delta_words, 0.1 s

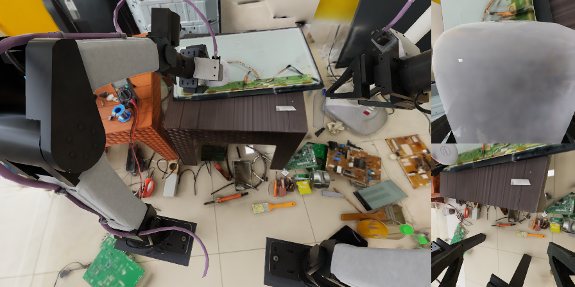R 238 309 234, -44 85 31, 90 43 9, 90. L -69 431 445, 45 75 49, -12 59 -80, 78. Camera 512, -8 91 42, 100 9 0

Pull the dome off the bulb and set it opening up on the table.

R left 24 down 9 away 11 tipaway 1 ccw 6 tipleft 12 L right 63 up 52 near 17 tipaway 18 cw 16 tipright 10 close 21
